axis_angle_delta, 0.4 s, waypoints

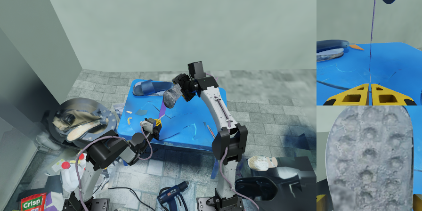R 515 -143 230, 54 38 -75, -52 -55 -65, 75. L 402 -32 95, 83 -56 4, -56 -82 14, 1. Camera -109 -41 974, 57 1 -82, -1 -100 -2

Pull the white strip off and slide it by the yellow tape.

right position: 0.0 0.0 0.3; rotation: -0.22 -0.75 -0.63 0.6; gripper: 5.8
left position: -0.8 0.3 -2.3; rotation: 0.73 0.68 0.00 3.0; gripper: 0.0
